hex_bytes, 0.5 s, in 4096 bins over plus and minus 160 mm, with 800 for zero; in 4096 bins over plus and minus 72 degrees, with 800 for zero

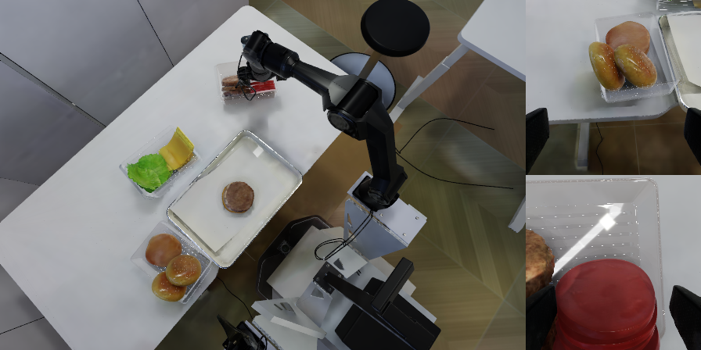R 3 689 488, 5 94 33, 99 -9 10, 86. L -120 591 -224, -60 61 52, 69 6 73, 100. Camera 759, 1 97 24, 100 -1 0

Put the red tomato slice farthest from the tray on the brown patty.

805800801800800800245800800800800800800000
